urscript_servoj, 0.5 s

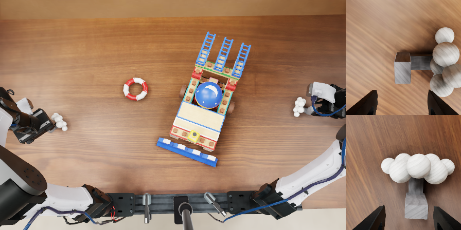R joints -42 127 99 -69 -11 -112, 309 -492 52, 2 22 -98, 94 -35 -6, 47. L joints 41 100 62 -46 -1 3, 245 461 56, 9 7 -99, 60 -80 0, 45. Camera 61 29 780, 30 -1 -95, -2 -100 0
servoj([-0.7375, 2.2177, 1.7215, -1.2104, -0.1859, -1.9610]) # right
rq_move(127) # right
servoj([0.7097, 1.7373, 1.0800, -0.7951, -0.0110, 0.0611]) # left
rq_move(130) # left

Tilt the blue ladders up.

servoj([-0.5769, 2.1782, 1.9633, -1.3846, -0.1380, -1.5426]) # right
rq_move(103) # right
servoj([0.6489, 1.3331, 1.0132, -0.8927, -0.0064, 0.0412]) # left
rq_move(127) # left
